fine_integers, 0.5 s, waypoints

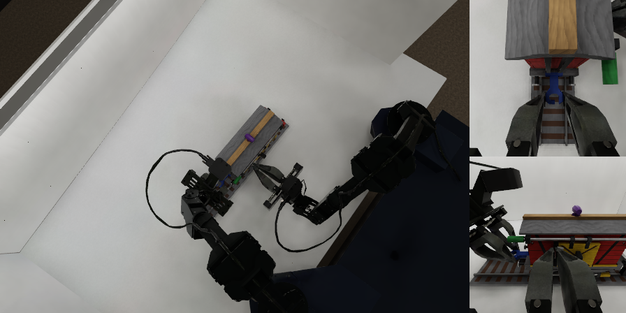R 262 39 111, 99 -5 -10, -5 -100 1, 0. L 327 134 59, -2 -50 -87, -100 4 0, 27. Camera 177 251 1280, 13 -17 -98, -80 -60 0
26174,3920,11143,23009,-477,20784,0,32746,13362,5947,18835,-19640,5040,2685

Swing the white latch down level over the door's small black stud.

26112,2350,11426,23078,-540,20817,0,32741,13363,5947,18814,-19653,5025,0
